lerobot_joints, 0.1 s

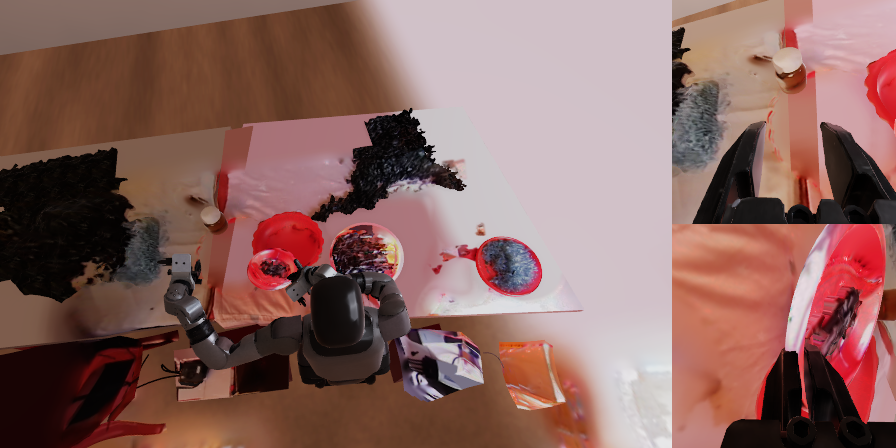R joints -57 -6 66 -14 -34 43 52, 217 154 103, 24 68 -69, 58 47 66, 3. L joints 18 75 66 4 -32 50 -53, 237 429 253, 86 5 -51, -7 -97 -21, 36. Camera -194 7 1223, 47 -2 -88, -7 -100 -2
{"right_j1.pos": -56.6, "right_j2.pos": -6.1, "right_j3.pos": 65.8, "right_j4.pos": -14.1, "right_j5.pos": -33.6, "right_j6.pos": 43.1, "right_j7.pos": 52.1, "right_grip.pos": 4, "left_j1.pos": 18.4, "left_j2.pos": 75.0, "left_j3.pos": 65.7, "left_j4.pos": 3.8, "left_j5.pos": -32.2, "left_j6.pos": 49.7, "left_j7.pos": -52.9, "left_grip.pos": 44}

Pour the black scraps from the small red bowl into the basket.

{"right_j1.pos": -57.3, "right_j2.pos": -5.6, "right_j3.pos": 66.4, "right_j4.pos": -14.1, "right_j5.pos": -34.1, "right_j6.pos": 43.0, "right_j7.pos": 51.9, "right_grip.pos": 0, "left_j1.pos": 18.4, "left_j2.pos": 75.0, "left_j3.pos": 65.7, "left_j4.pos": 3.8, "left_j5.pos": -32.2, "left_j6.pos": 49.7, "left_j7.pos": -52.9, "left_grip.pos": 44}
